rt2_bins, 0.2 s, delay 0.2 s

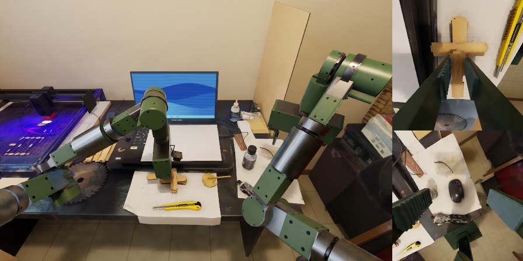R 545 -290 156, 23 -14 -96, -51 -86 0, 86. L 520 95 53, -1 0 -100, -99 -11 1, 20. Base. Head 0 40. Camera 137 -1 559, 77 0 -64, -1 -100 0

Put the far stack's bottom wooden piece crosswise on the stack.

0 128 128 128 128 128 128 0 129 119 126 128 129 129 212 128 128 128 128 128
